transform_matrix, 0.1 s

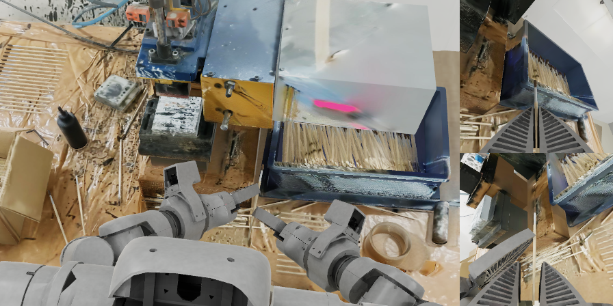R 360 -56 187, 62 56 -55, -5 -67 -74, 28. L 430 -27 168, 67 -54 -51, -7 -73 68, 4. Camera -172 -56 1147, 57 7 -82, 12 -99 0
right matrix: 0.783 -0.047 0.620 0.360 -0.484 -0.672 0.561 -0.056 0.390 -0.739 -0.549 0.187; gripper: 0.028
left matrix: 0.738 -0.074 0.671 0.430 0.421 -0.727 -0.542 -0.027 0.528 0.682 -0.505 0.168; gripper: 0.004

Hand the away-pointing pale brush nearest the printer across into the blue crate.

right matrix: 0.784 -0.047 0.619 0.359 -0.485 -0.669 0.563 -0.054 0.388 -0.741 -0.548 0.187
left matrix: 0.734 -0.075 0.675 0.433 0.424 -0.726 -0.542 -0.025 0.531 0.683 -0.501 0.171; gripper: 0.001
